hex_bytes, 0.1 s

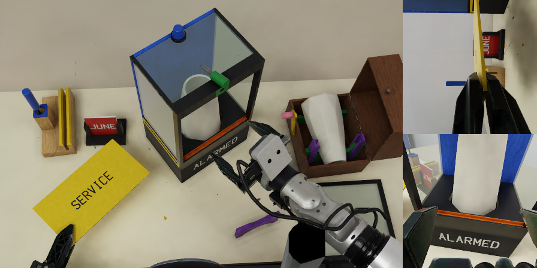R 67 730 346, -66 23 72, 72 -9 69, 79. L -209 788 199, 31 3 95, 1 100 -3, 3. Camera 875, 1 90 44, 100 -1 0

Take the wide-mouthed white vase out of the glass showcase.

81B7F98127D98548330438017F884B8008637FEFFF
